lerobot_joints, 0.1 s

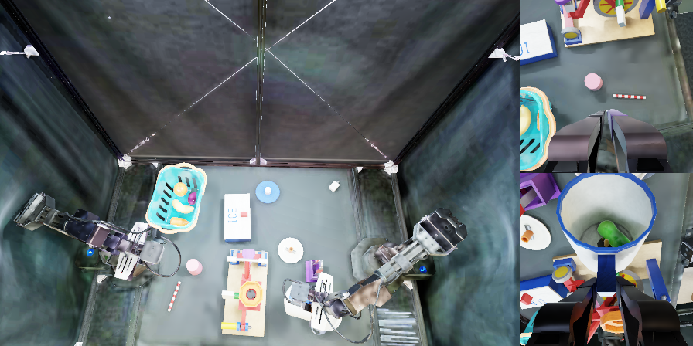R joints 36 -14 22 -21 66 57, -144 -153 201, 11 40 -91, -97 26 0, 17. L joints -20 -46 23 3 90 -10, -50 297 305, -7 -39 -92, -98 19 0, 0. Camera -229 5 1247, 44 -1 -90, 2 -100 2
{"right_j1.pos": 35.5, "right_j2.pos": -13.9, "right_j3.pos": 22.4, "right_j4.pos": -20.6, "right_j5.pos": 65.9, "right_j6.pos": 57.0, "right_grip.pos": 28, "left_j1.pos": -20.3, "left_j2.pos": -45.7, "left_j3.pos": 22.9, "left_j4.pos": 3.3, "left_j5.pos": 90.0, "left_j6.pos": -10.0, "left_grip.pos": 0}

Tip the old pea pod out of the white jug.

{"right_j1.pos": 43.3, "right_j2.pos": -17.6, "right_j3.pos": 28.0, "right_j4.pos": -31.9, "right_j5.pos": 63.5, "right_j6.pos": 69.4, "right_grip.pos": 0, "left_j1.pos": -20.3, "left_j2.pos": -45.7, "left_j3.pos": 22.9, "left_j4.pos": 3.3, "left_j5.pos": 90.0, "left_j6.pos": -10.0, "left_grip.pos": 0}
